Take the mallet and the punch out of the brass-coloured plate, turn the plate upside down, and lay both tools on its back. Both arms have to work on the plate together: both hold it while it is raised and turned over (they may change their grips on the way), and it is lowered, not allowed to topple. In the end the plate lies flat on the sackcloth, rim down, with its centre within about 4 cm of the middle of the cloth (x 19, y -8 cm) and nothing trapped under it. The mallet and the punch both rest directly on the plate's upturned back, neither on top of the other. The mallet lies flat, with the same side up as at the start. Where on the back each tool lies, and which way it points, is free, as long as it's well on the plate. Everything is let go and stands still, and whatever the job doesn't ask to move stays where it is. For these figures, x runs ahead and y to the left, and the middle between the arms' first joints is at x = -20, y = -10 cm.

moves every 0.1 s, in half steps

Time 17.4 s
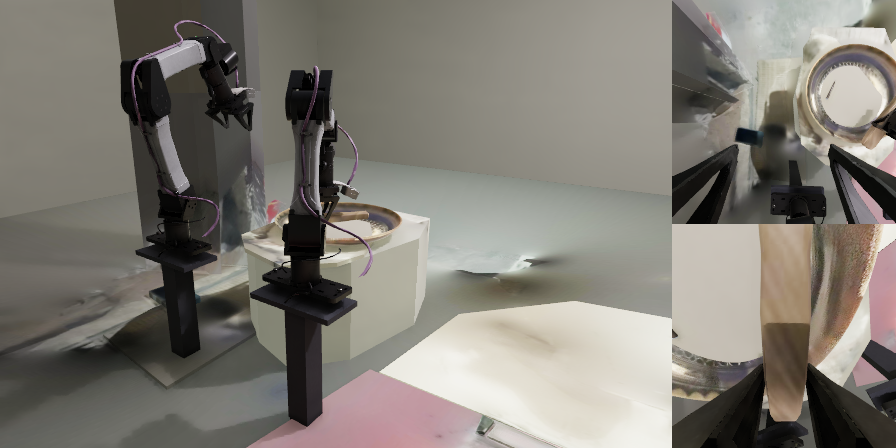C517 R493592560500600499529499404040 L428533605527587542582502443090

R469504455502530500490
R468506453500530500490
R464506445500530500490
R458508428498532500490
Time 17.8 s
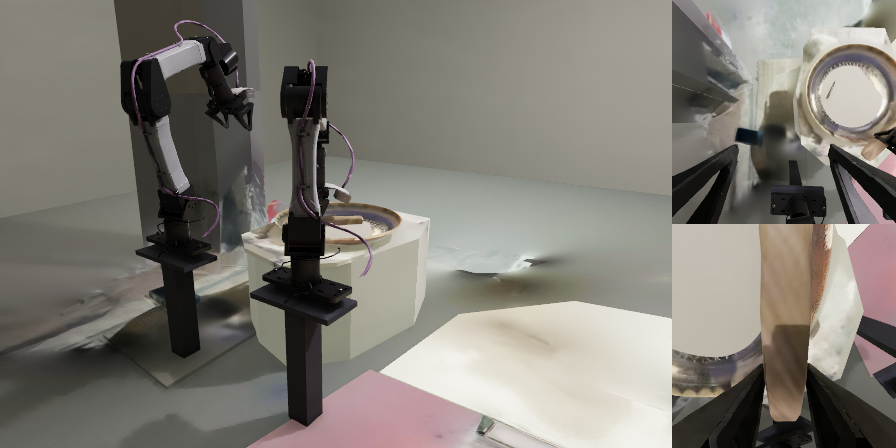C517 R486591550500600500513500401040 L428533605527587542582502443090

R466504443498526500490
R468510447498524500490
R466520443498526498490
R460530425496526498490
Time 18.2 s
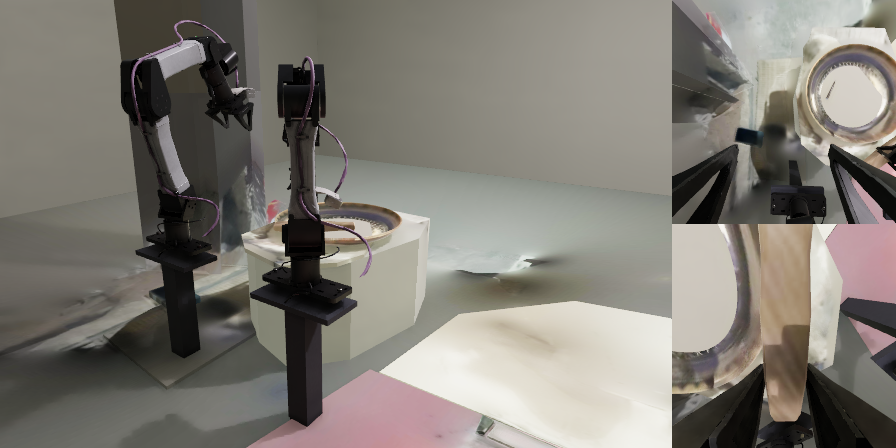C517 R480592540499600501503501400040 L428533605527587542582502443090

R472522446496520498490
R481536460496518498490 L504504500
R484554471498516498490 L508508501498502502500
R488572473496512498490 L528530500494510504490
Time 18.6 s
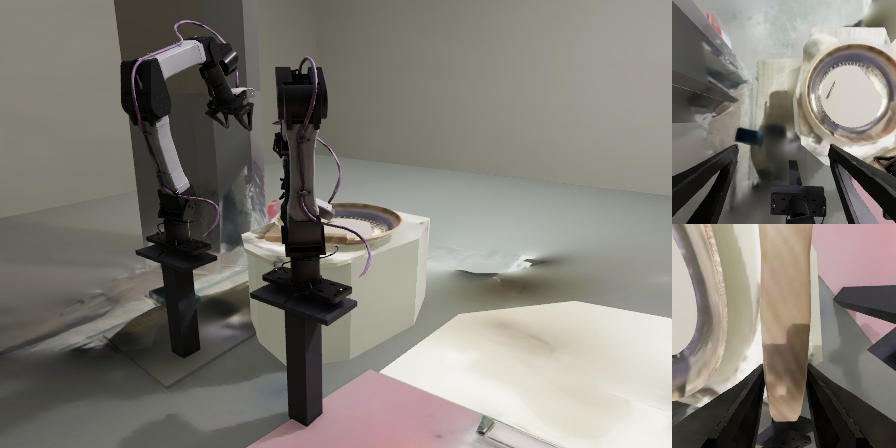C517 R477596533499600501495501400040 L428534605527587541582502443090

R493574483496508498490 L548552502490516505490
R500554504 L550552502490516505495
R499546508 L554554506489516507494
R500540504 L556552508494514506494
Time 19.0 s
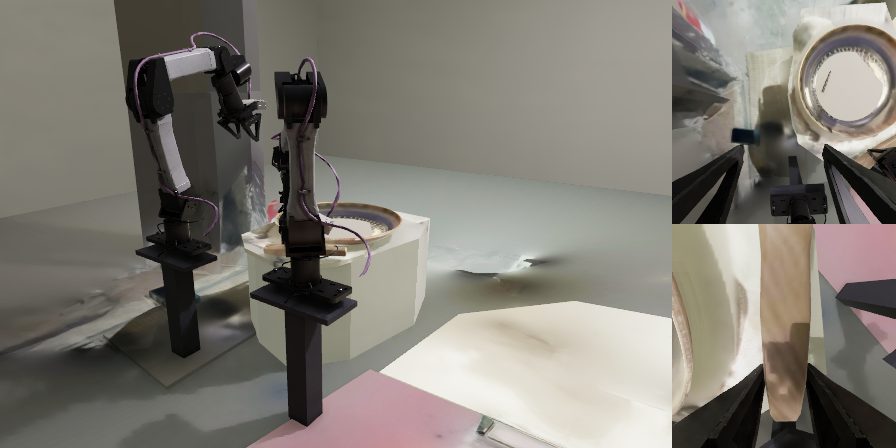C517 R476605532499600502492502400040 L436542605526591533576501435077

R500538498 L564560507491516507500
R502534494494498498490 L548550506492512505500
R503526490494498498490 L549548510494510506493
R503520490492498497490 L552552508494510506493
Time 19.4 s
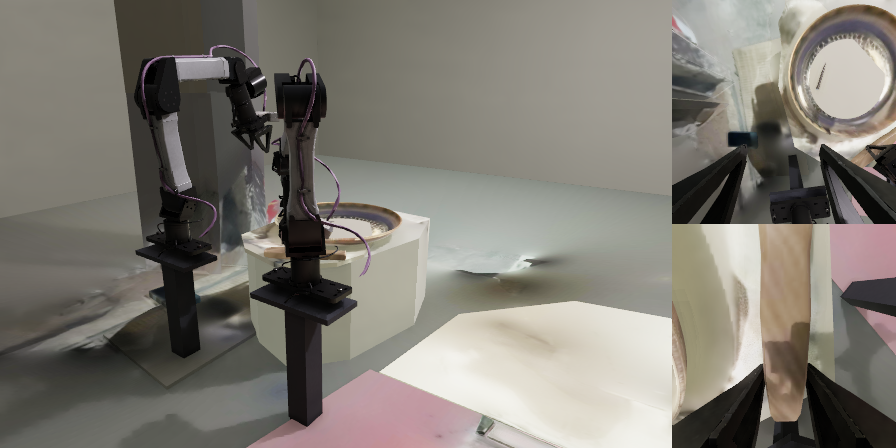C517 R475607533499600503492503400040 L444551606525593526571501429070

R503518488492498497490 L564562503491514507500
R503518488490498497490 L550552502491510507500
R503518486490498497490 L550552504491508507494
R503516486490498497490 L552552504491508507494
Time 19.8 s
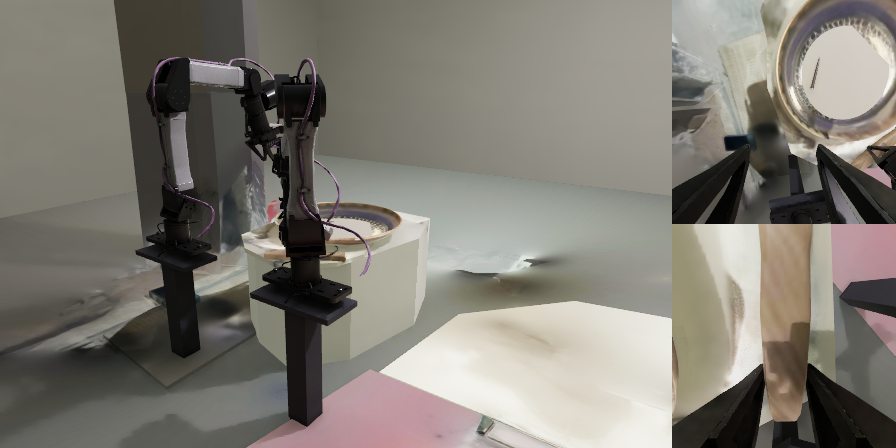C517 R475609532499600502492502400040 L452560606522596519565500424064

R503508490 L562562503491510509500
R503508492 L550548504493508508500
R503506492496500498522 L552542506496508506493
R503506492496500498522 L556538508498508506493
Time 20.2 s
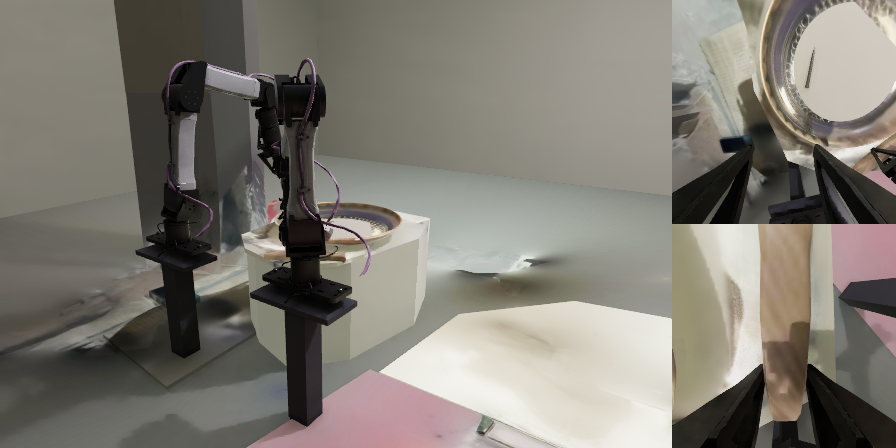C517 R475609532499600501492501400040 L459569606518598512561499421060

R503506492496500498520 L567548509495510508500
L554540506495506508500
L550544506495506508494
L552542506495506510494
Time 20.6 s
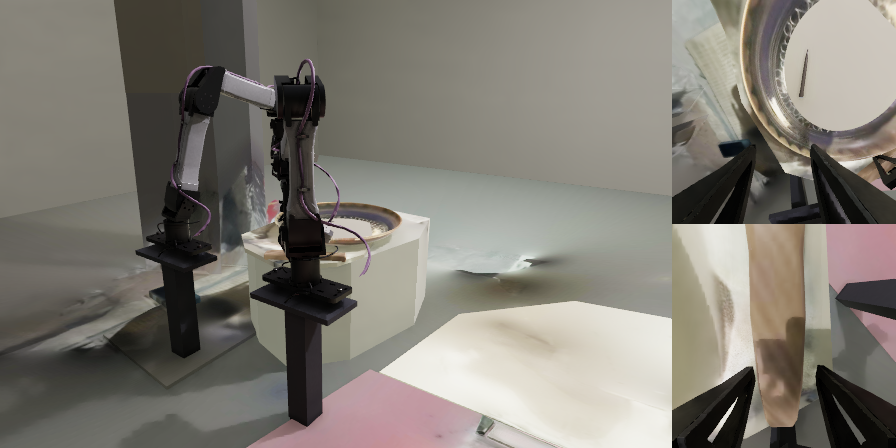C517 R476610531500600499492499400060 L468578607513599508556499417052

L564550505493508509500
L552544502493506509500
R500492500 L546548498493504511493
R500488502 L546548500493504511493
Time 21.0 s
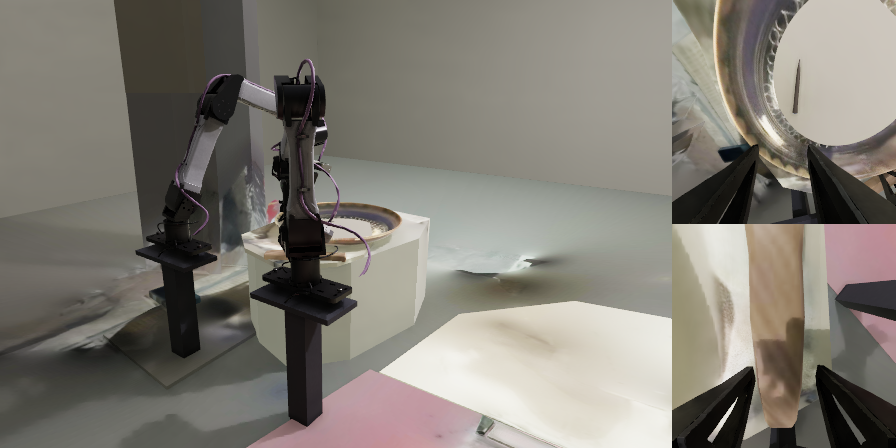C517 R476610531500600499492499400060 L476585608509599505552499415048

R500482502 L556556500493506513500
R500482504 L541548493493504513500
R504456506 L533548491493504515494
R507428509504504500500 L531542490491504515494
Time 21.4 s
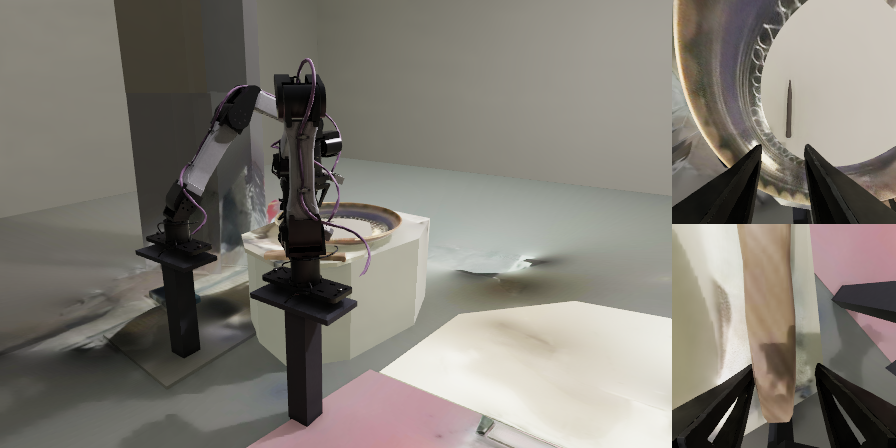C517 R476607530501600498492498400060 L486594609505600503549500413040

R509422511504506500500 L531536494493502513500
R528422506502516500500 L517530489493502513500
R547436494498524500500 L497520484493500513500
R551446490496526500500 L493508487495498512500
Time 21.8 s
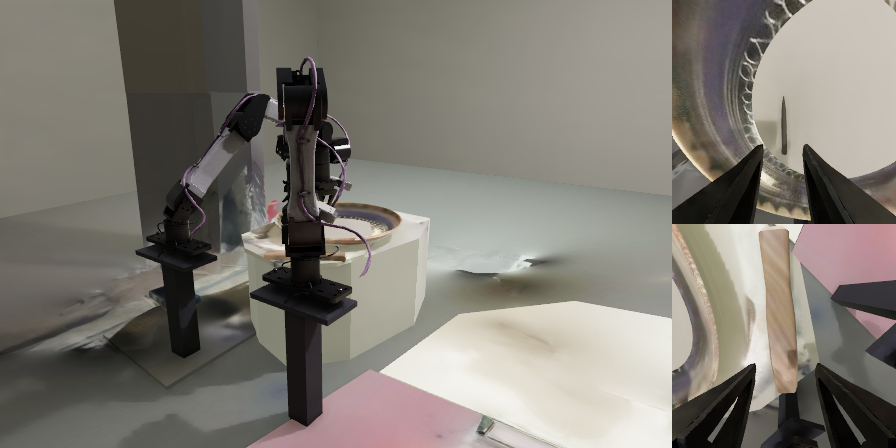C517 R480597531500600500485500401060 L490598610503600501547500412039

R549456492498524500500 L493504489495498508500
R542468497500522500500 L493506489495498508500
R540476499500522500500 L491510487495498508500
R534478503502518500500 L491510487495498508500
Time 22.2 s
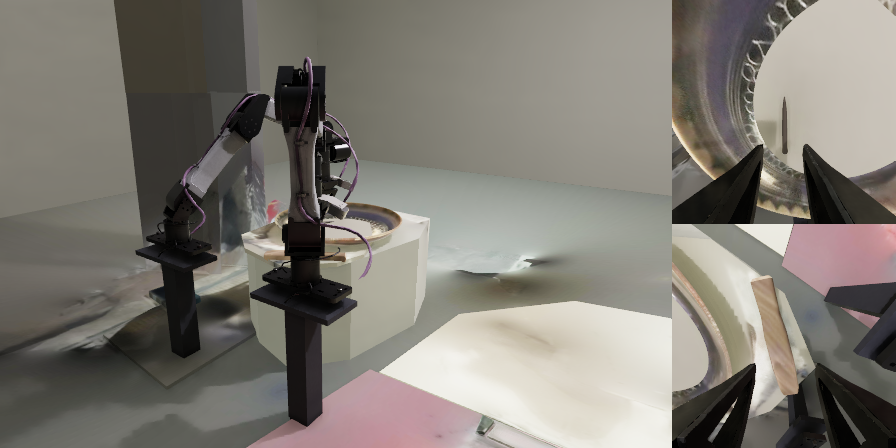C517 R486593529501600498474498403060 L491598610502600502547500412039

R527478508504516500500 L491510487495500508500
R523480512506512500500 L493508489495500508500
R521480512506512500500 L497506492
R521480512506512500500
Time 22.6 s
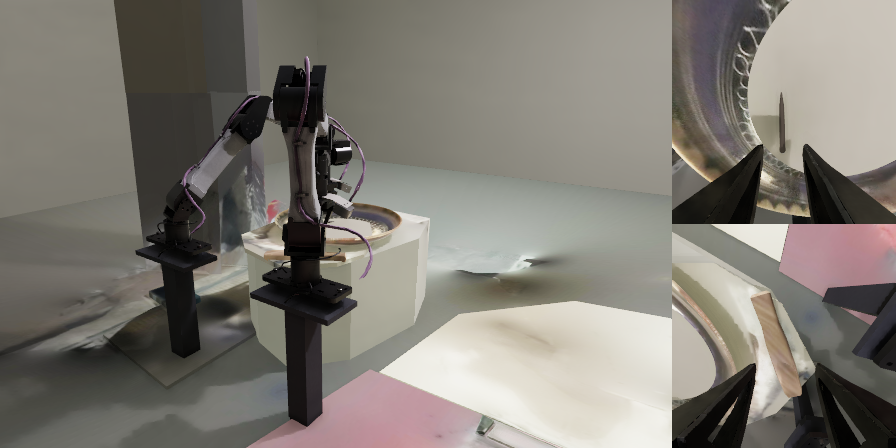C517 R490592528500600496467497406060 L490599608499600499548500412039

R521480512506512500500
R519480512508510501500 L500496502
R515482513508508501500 L502496502
R509484513508506501500 L502496502
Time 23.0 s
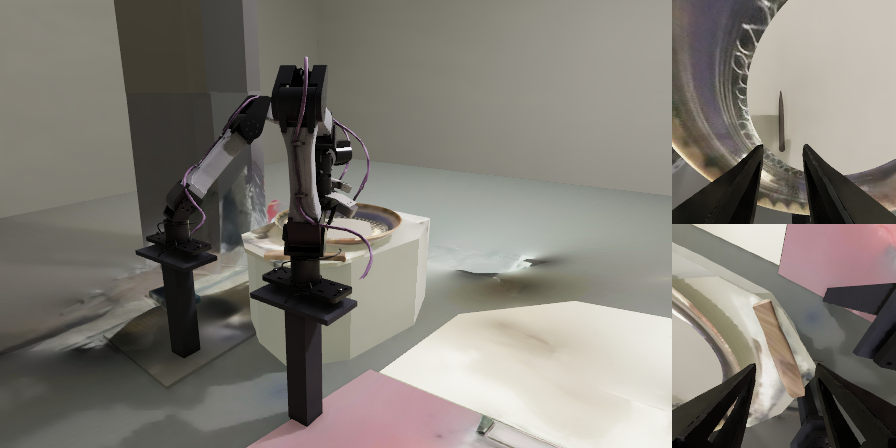C517 R492592528500600497464497407060 L490599608498600499548500412039

R505486512506504500500
R505486512506502500500
R505486514506502500500
R505486514506502500500
R505488512506502500500
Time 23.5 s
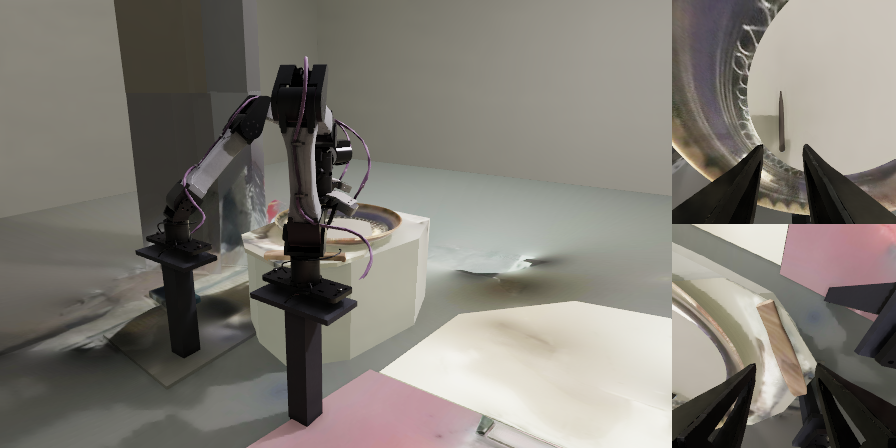C517 R492590529500600498463499407060 L490599608499600499548500412039

R502494506
hold
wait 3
L494500500500498498500
L488500499500494498500
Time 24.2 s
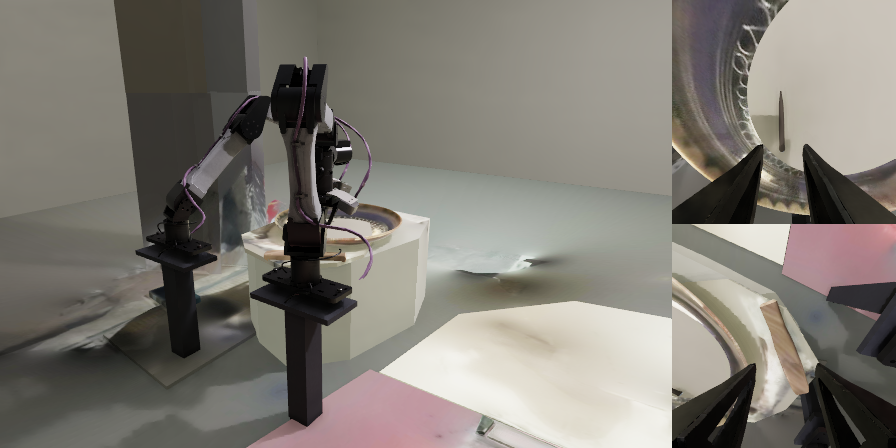C517 R493590530501600500462500407060 L489599608498600499548500412039

L480512496500492498500
L478518494500490498500
L488526499502492494500
L499530508507492491500
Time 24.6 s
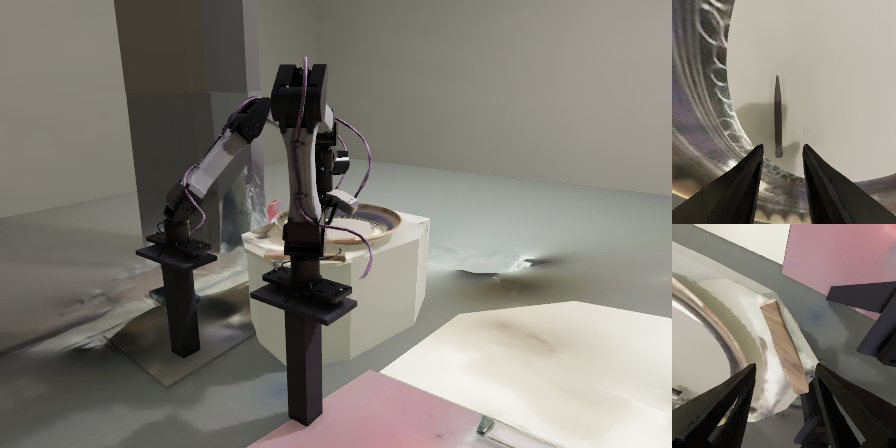C517 R493590530500600500462500407060 L486606605494600496550500413039

L505524512507494489500
L509516515507496491500
L509502515507496491500
L507502513505496492500
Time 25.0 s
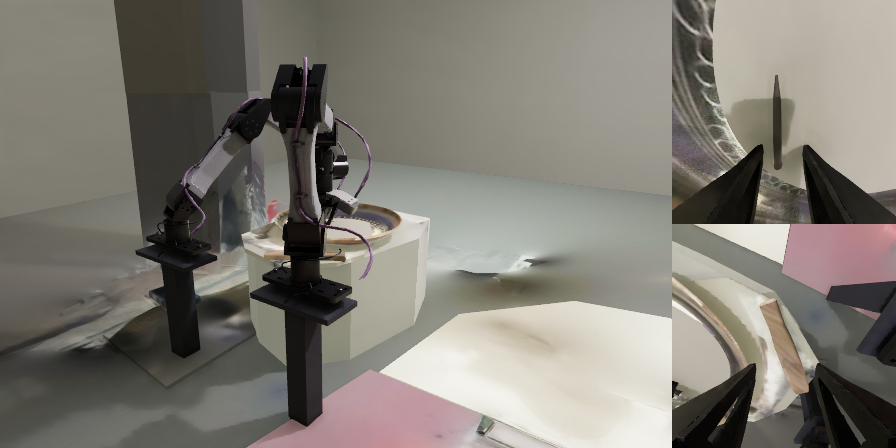C517 R492590530500600500462500407060 L485609605495600497550500414039

L505502512505496492500
L507502513505496492500
L507504513505496492500
L505504512505496492500
L507504513505496492461
L507504513504498494461
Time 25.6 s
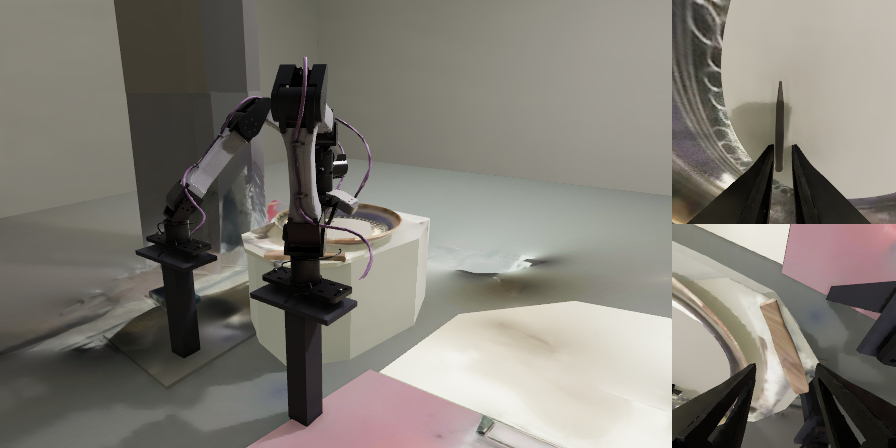C517 R492590530500600500462500407060 L486609606499600499552500414013

L502506506502498498483
L496504498500500502493
L496504500500500502493
L496504498500500502493
L496486498
L496470500
L496434500
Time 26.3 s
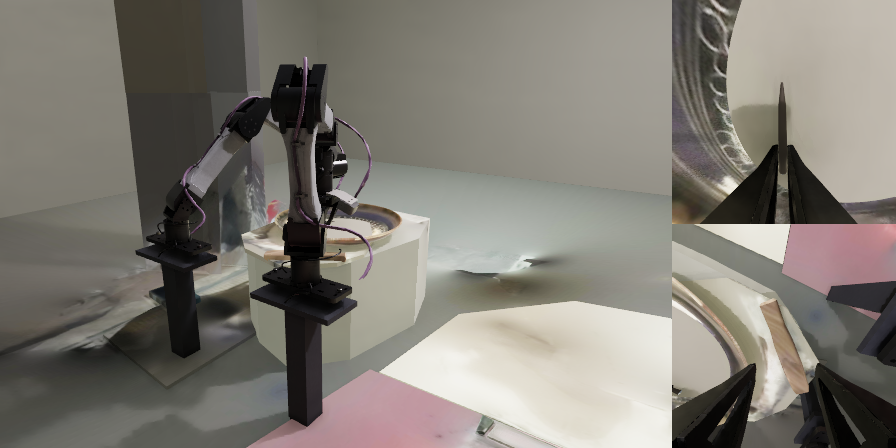C517 R492590530500600500462500407060 L487609607499600499552500415009

L498398500
L500388500
L494394496
L487422489
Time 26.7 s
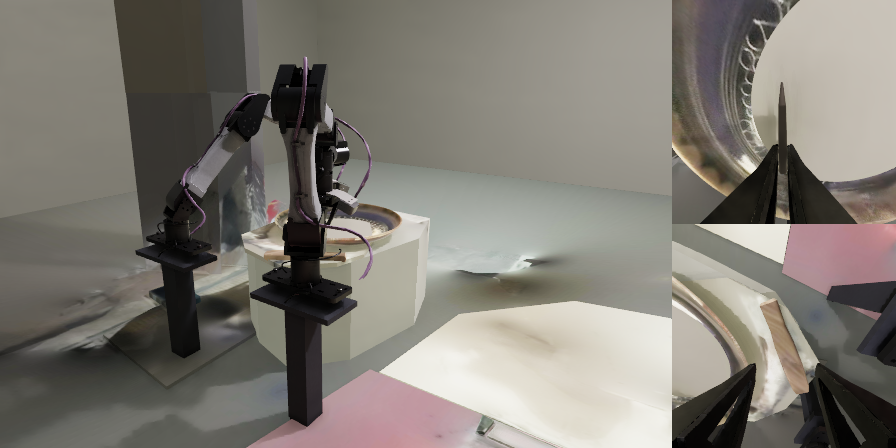C517 R492590530500600500462500407060 L489600609501600501552501415009

L483444485
L487458487
L491460491
L494460494
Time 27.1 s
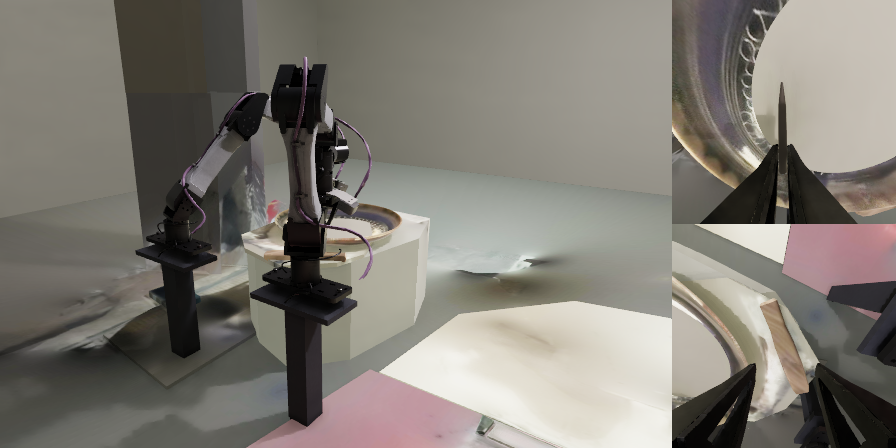C517 R492590530500600500462500407060 L487598608498600499552500415009

L496460494
L496464496
L496474496
L498486496
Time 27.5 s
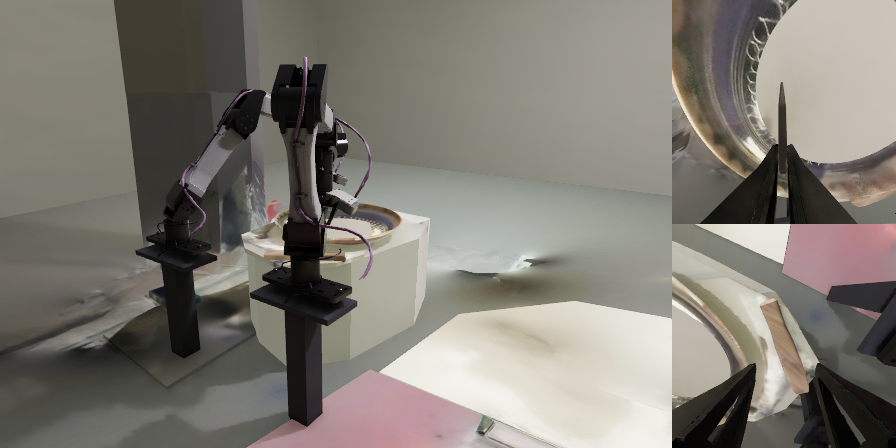C517 R492590530500600500462500407060 L487593607499600500552500415009

hold
L500506498
L502506498
L502506500
L502506500
L502506500
L502506500
L502506500
L502506500
L502506500
R508492503500500504500 L496506496500496500493
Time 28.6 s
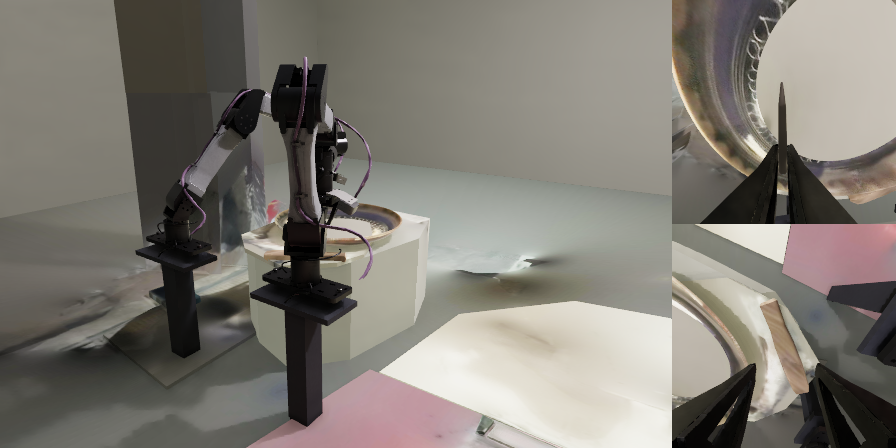C517 R493590530500600500463500407060 L486592607499600500552500415009

R516486505500498506500 L489506491500490500493
R537482511501494516500 L472506478500476500493
R553478516502488524500 L455498466500462500493
R565484519508482529494 L449486462502452498493
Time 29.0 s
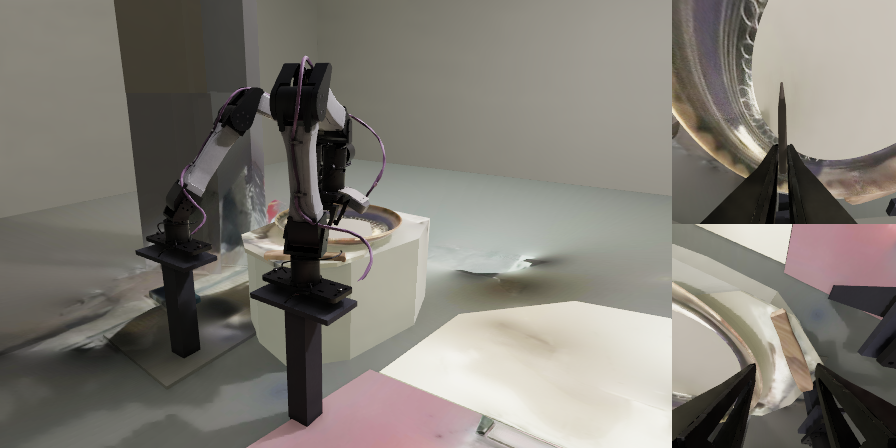C517 R498588531495600501461499408060 L482596604496600498558500419009

R565490517513474533494 L453478464504444494493
R563494517522468532495 L453482466504440494493
R563494519528466532500 L449492464504438494493
R560492525534460529500 L447496462504438496493
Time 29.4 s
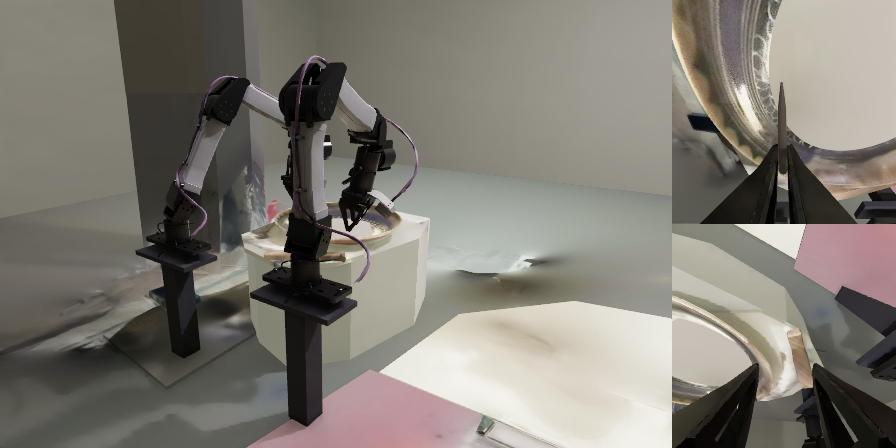C517 R512588533480598507467500405054 L473593597497600498577501436009

R560490531540458525500 L445496462504438496493
R555488534545454520500 L449494464504438496493
R551488534547454516500 L451494466502440496493
R545488536549454512494 L451496466502442496493
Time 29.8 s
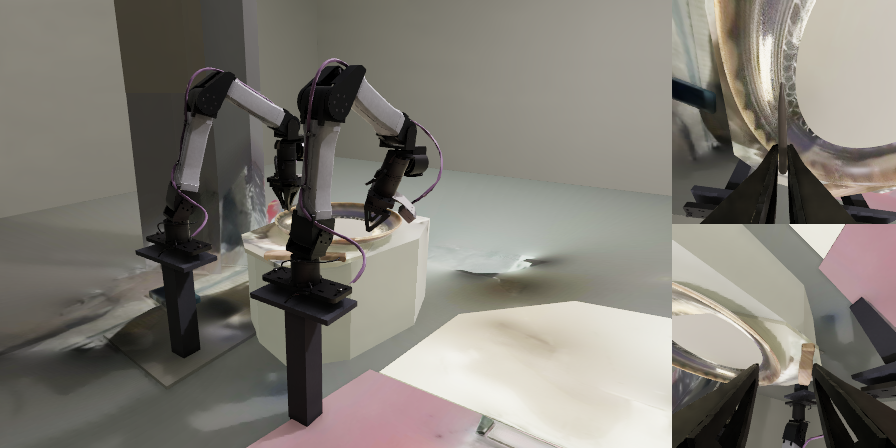C517 R523588536468593520483515403054 L464593591498600499591502460009

R541488537551454510494 L451498466502444498493
R537488539552454508495 L451500466500446498493
R537488541552456506500 L452500468500446498493
R533488543552458502500 L452502468500448498493
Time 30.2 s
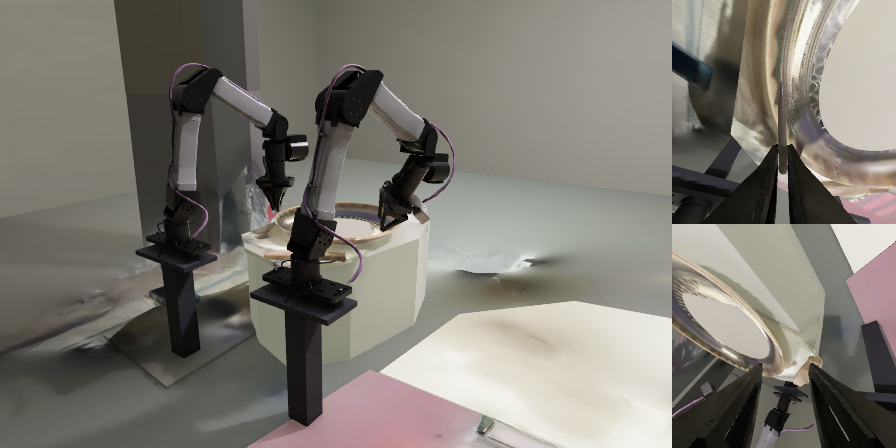C517 R532589541460585534504538408047 L456592585499600500599501486009

R531488541554458500500 L451502466500448498493
R529490542554460498500 L451502466500450500493
R529494542554462498500 L450502468500450500493
R527500542554462496500 L452510468500452500493
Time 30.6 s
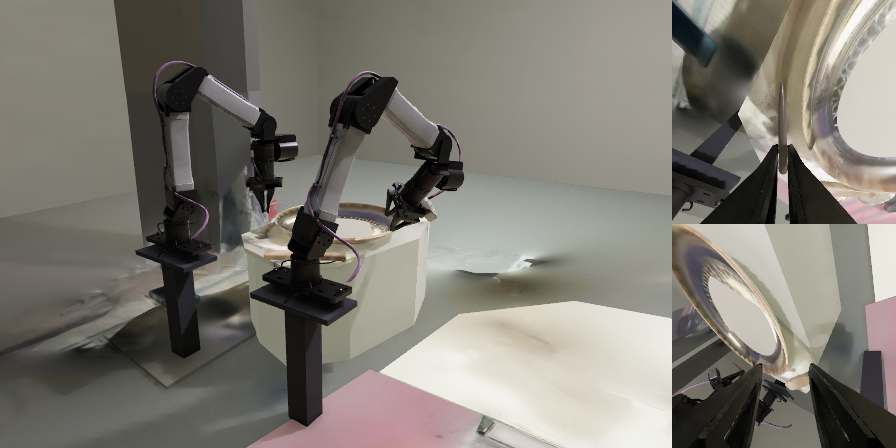C517 R538589546454577544521558421047 L449592580500600500600500508009

R527504542555464494500 L450516468498452502493
R531506543557466492494 L454530470498456502493
R535506543559468491494 L460538475498460502493
R537504541557472488495 L471556482500470500493
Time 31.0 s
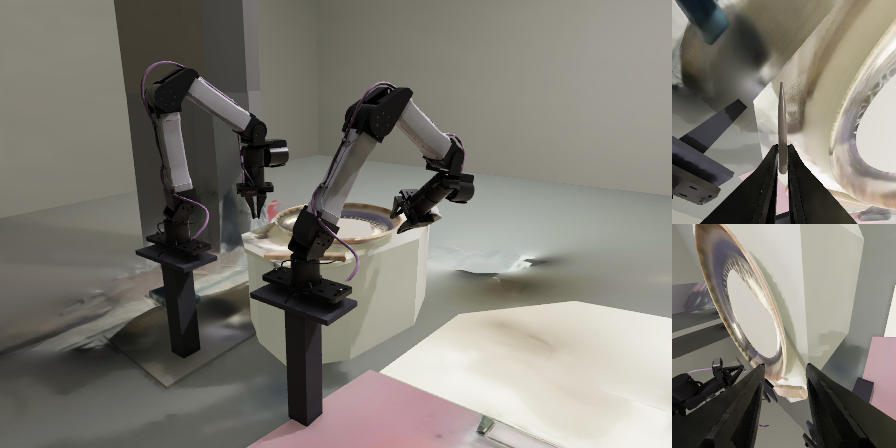C517 R541592550449569551534571438041 L443595576499600500597501525009

R535504539555476488500 L481568488500476500493
R526496530543484491500 L492572495500484498493
R518492524533490495500 L498572500500490498493
R511488517522496498500 L500558502500494500493
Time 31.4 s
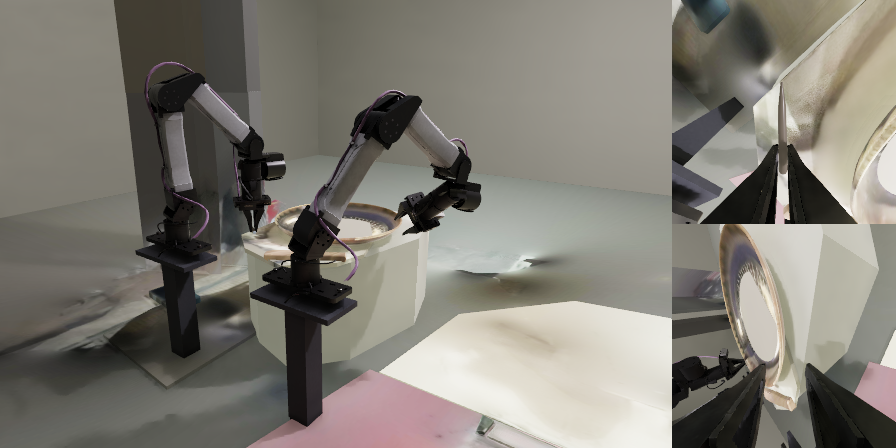C517 R545594553447562557544578456040 L441605574499600500595501532009

R509488515518498499500 L498544502
R507492513514500501500 L498526502
R507492511512502503500 L492520497
R507492511510502505500 L487516493498494504493
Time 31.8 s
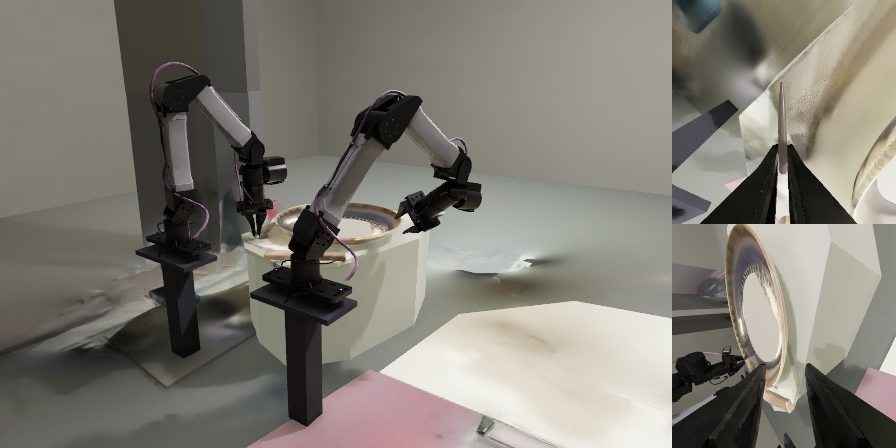C517 R545594554447561559546579459040 L443608575502600501595498532009

R507494509508502505500 L483516491496494506493
R504496506506502502500 L481516488496496506523
L481516488496496506523
L485514491496496506517
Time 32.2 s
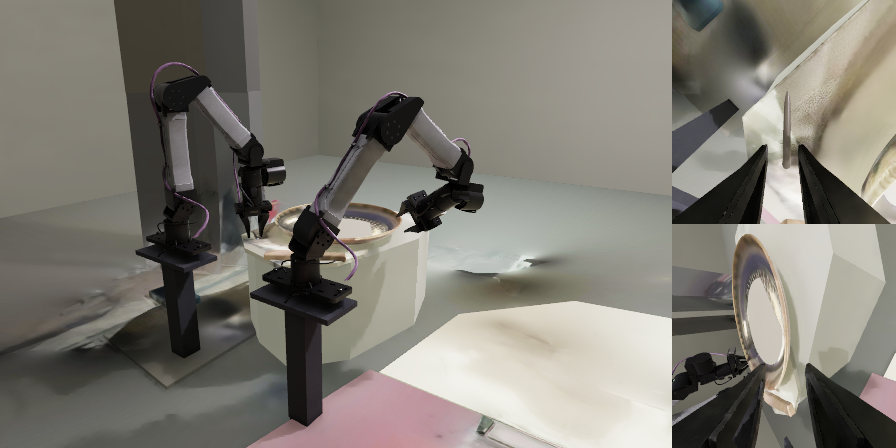C517 R547593555447558562544581462040 L441609575500600501594499533030

L490508495
R496502498 L496502498
R496502498
R496502498 L500472498
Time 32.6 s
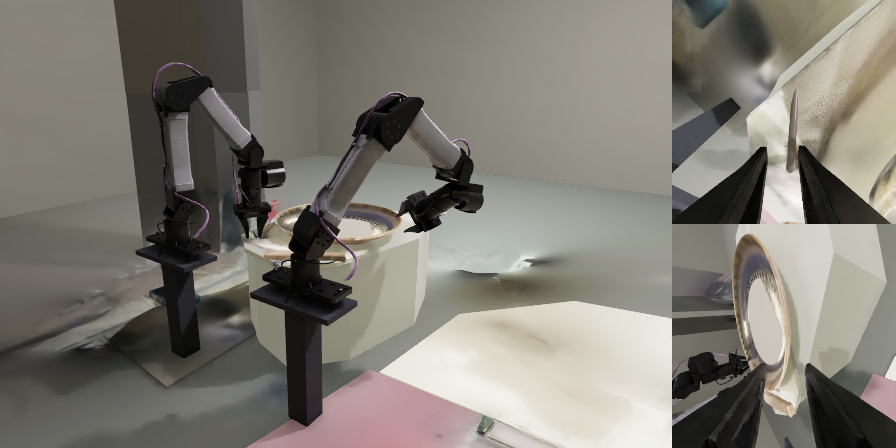C517 R546593555447558562544581462040 L441610574499600500594501535030

L498446498
L500418504498502498500
L505398512498502496500
L501394514494502496500
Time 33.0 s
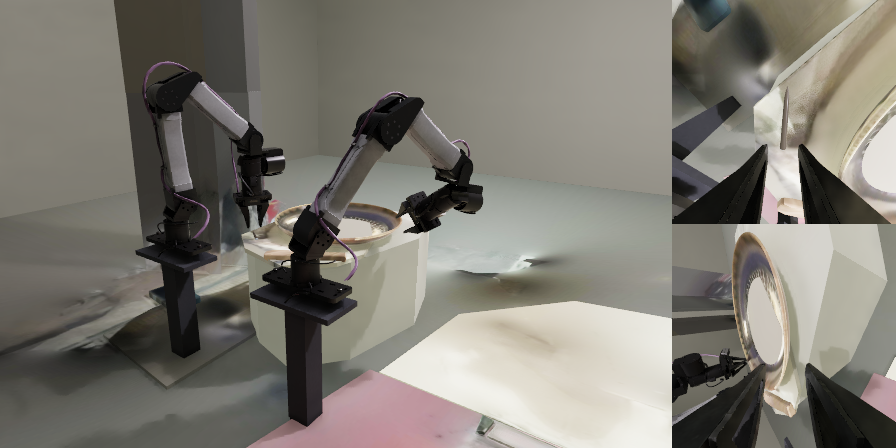C517 R546594555446557562544582462040 L442599576502600500593499536030

L494426504492504501500
L487440515484508497500
L486444531477512490500
L491452533481510488500
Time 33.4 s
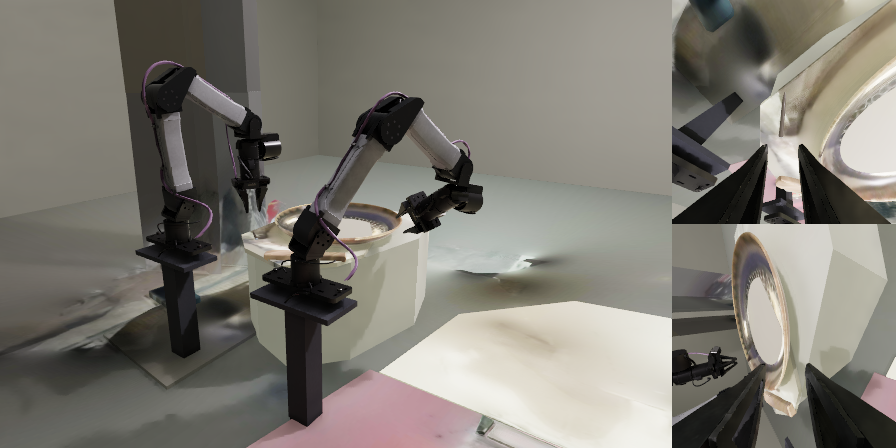C517 R546594555446557562544582462040 L440590582505600495592498539030

L499468542479518480500
L501486544476524472500
L505490561477530462500
L512488571484534455500
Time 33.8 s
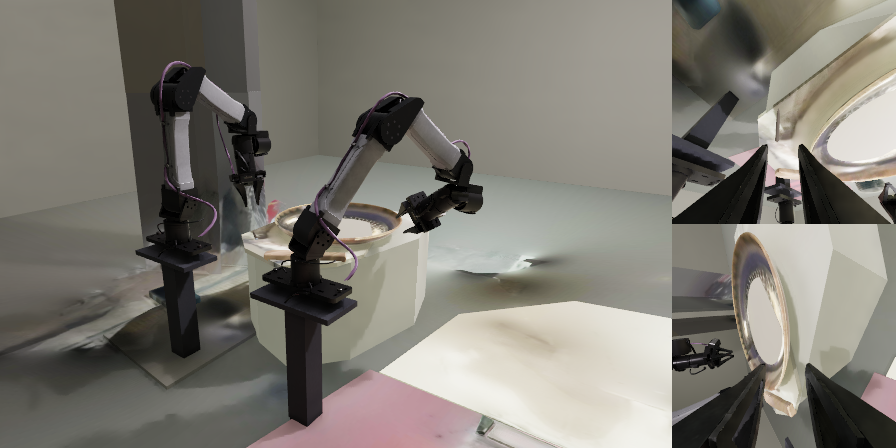C517 R546594555446557562543582462040 L438589592516597483593491536030

L527484562490542449505
L534482555496546446505
L538484549500548446500
L541482545504548444500
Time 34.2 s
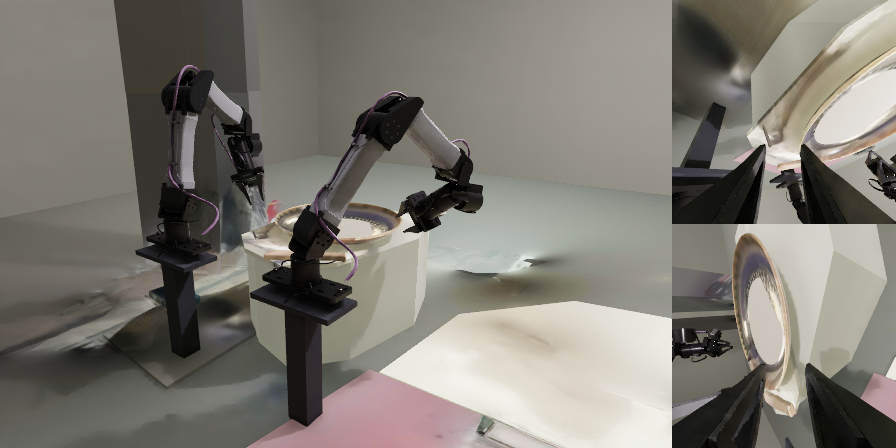C517 R546593555447558562544582462040 L440590602532592477594474523034

L543482542508546446500
L543480536510542449500
L536480525507534458500
L532480521509528463500
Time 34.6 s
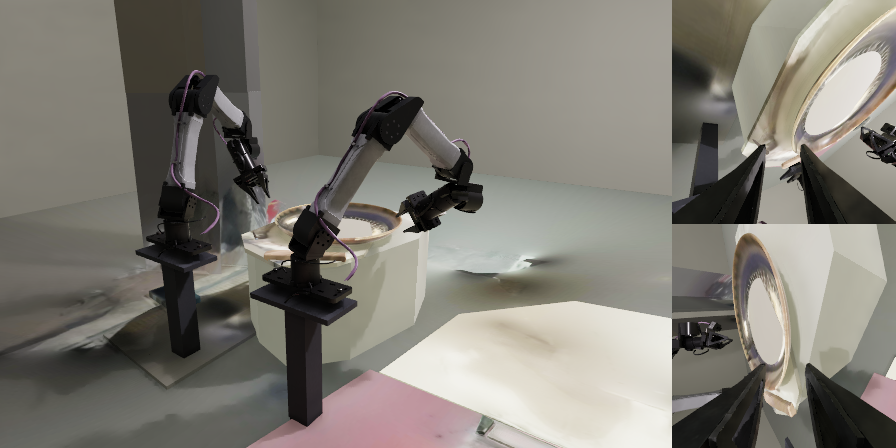C517 R546593555447558562544581462040 L444590608546584472589454506034

L529480518509524467500
L527482518509522469500
L525482518506520470500
L523484516506516474500
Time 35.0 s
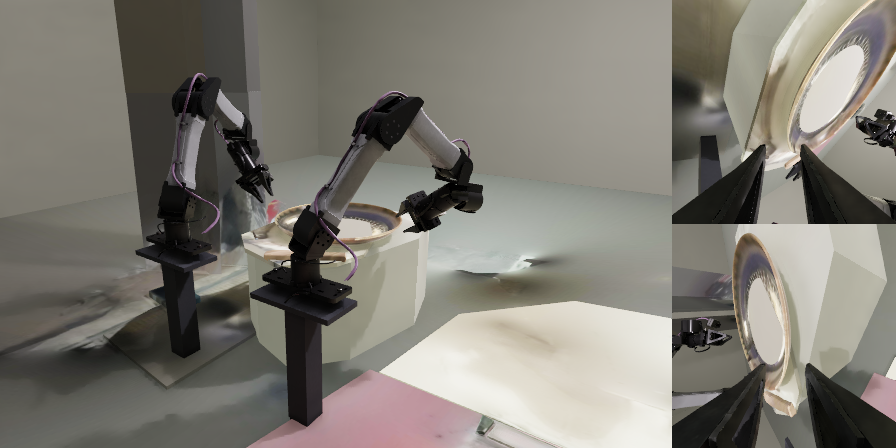C517 R546593555447558562544581462040 L447590612553579470582443495034

L521484514506514476500
L521482514506514476500
L519482516506512476500
L517484511506510480500
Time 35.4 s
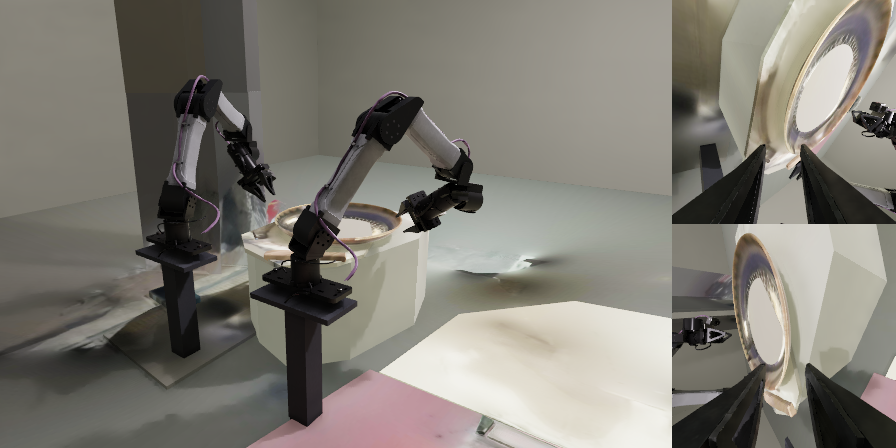C517 R546593555447558562544581462040 L448589614557576469577437490034

L514484505503506486500
L514484503501506488500
L512486503501504490500
L512486503501504490500
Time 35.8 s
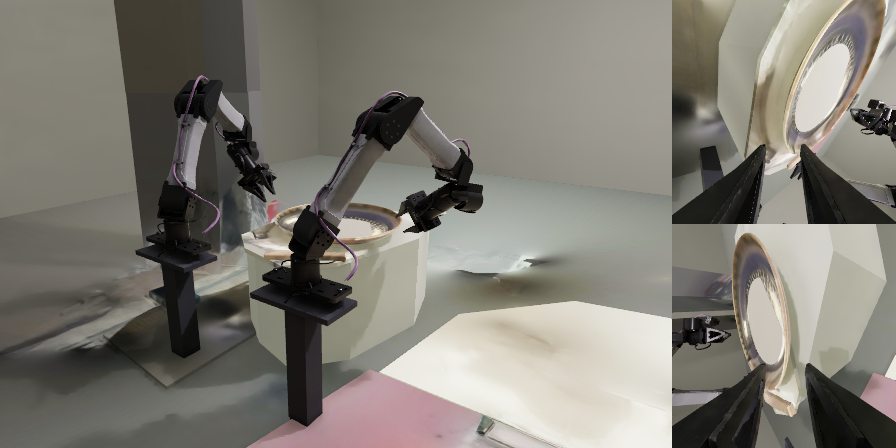C517 R546593555447558562544581462040 L448589614559575469576436488034

L512486501501504492500
L510488503500502494500
L506492500
L504496498
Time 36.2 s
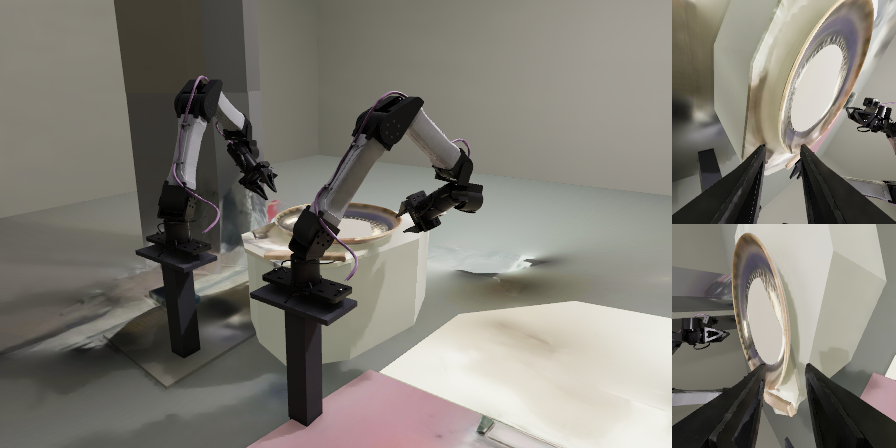C517 R546593555447558562544581462040 L449587615561573469574434488034

hold
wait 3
L502504506502502496500
L503508510505504490500
L510516525510510479500
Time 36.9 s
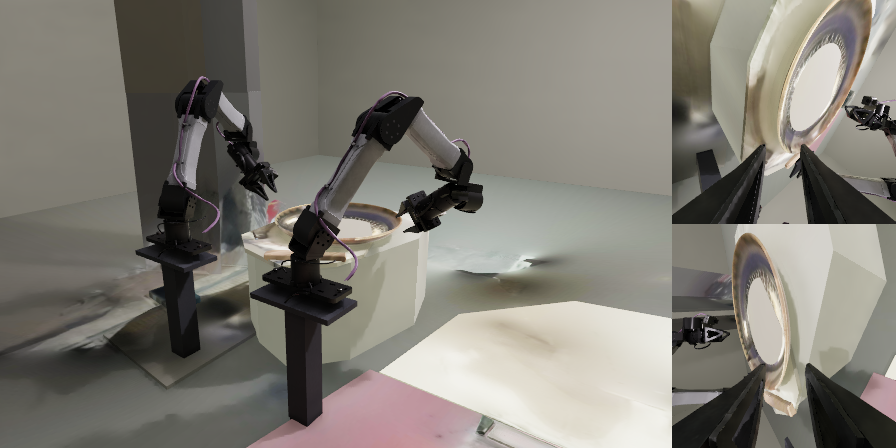C517 R546593555447558562544581462040 L450588614562572468572432487034

L515522537516516469500
R498502502 L518528548521518464500
R496504504498498502500 L522528548525518460500
R487512513498496502495 L532526531523518466500
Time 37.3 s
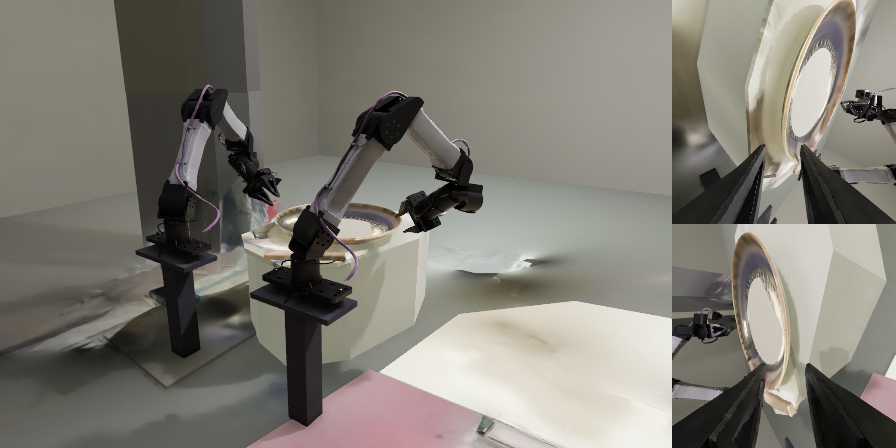C517 R546593555447558562544581462039 L452594620569563466560423478034

R478520520496494504495 L539526513518516473500
R467532532496492504495 L546528498511514485500
R461542535494492506500 L549528490507512491500
R466548529493494508500 L547528486504510496500
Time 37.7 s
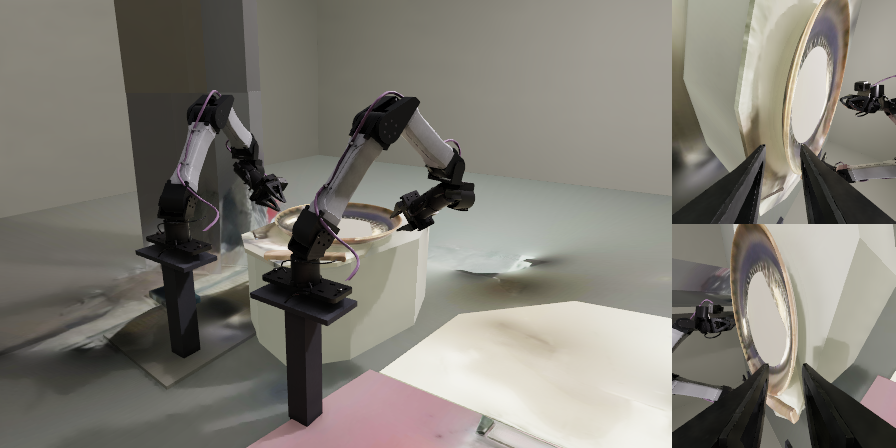C517 R542594559445558559546581463033 L457598620572560464553420472034

R474548524493496508500 L539526487502506498500
R480548519493498508500 L529522490
R481546517493498508500 L523522492498500500500
R481544513493498508500 L517522489
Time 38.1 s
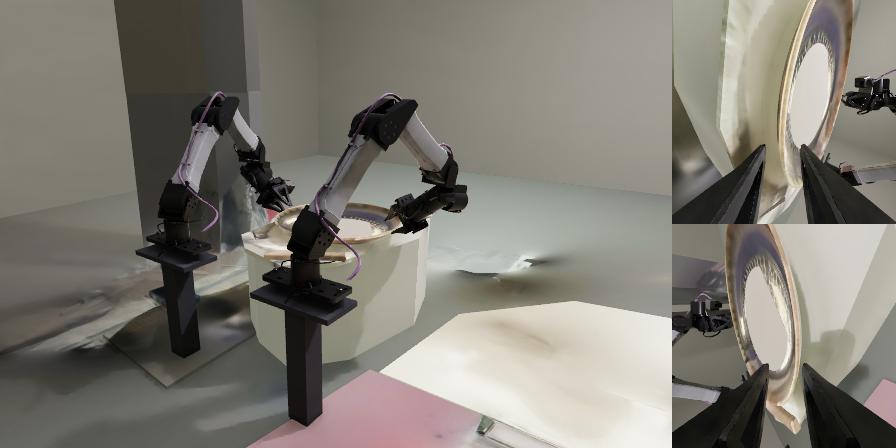C517 R539598562443559557546581463033 L463601618571560462551420468034

R483542513493498508500 L515522487496502500500
R485538509493498508500 L513518489
R485538507494498506495 L513518487496500500494
R483536509496498506495 L515516489498500502494
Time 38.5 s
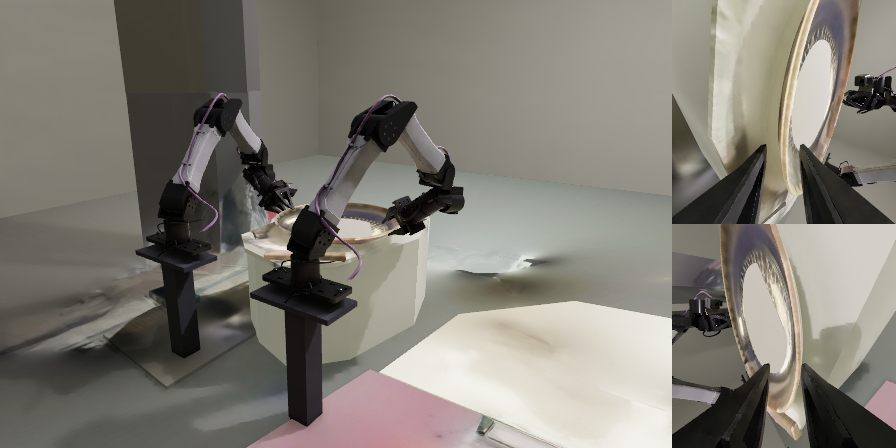C517 R537599564442559556546581463030 L464603617570560461551420468031

R485536507496498506500 L513514489
R488534505496500506500 L509514491
R492532501496500506500 L503514490
R494530502496500506500 L501514492
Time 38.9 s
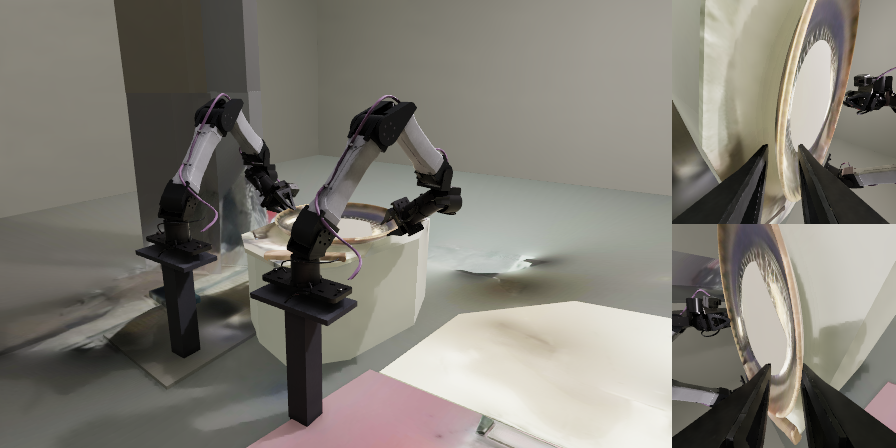C517 R536600565441559556546581463029 L466603617570560461551420468029

R494528502496500506500 L499512492
R494528502496500506500 L501512492
R494524502496500506500 L501512492
R496512502498500504472 L500510494498500500471
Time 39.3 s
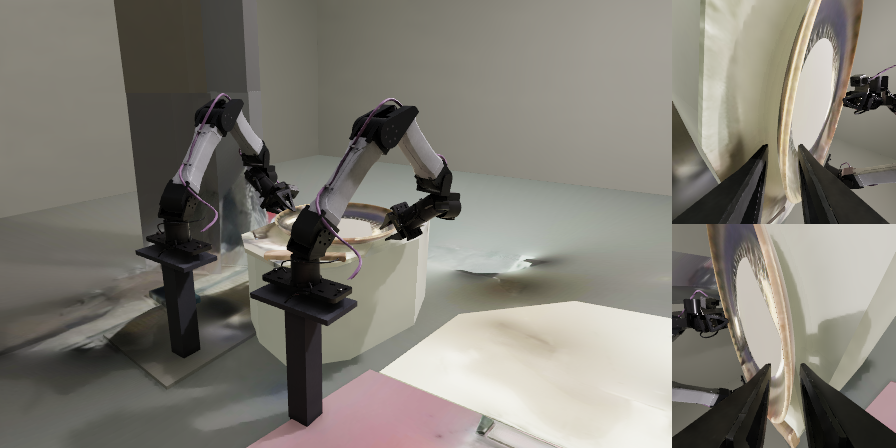C517 R535604564440559554544581461021 L466604616570560460551420469020

R500502502500500502472 L500506496498500500471
R502498502500500500488 L500502498500500500489
R500496502 L498506500496498502500
R500494502500504504500 L498506500494496504500
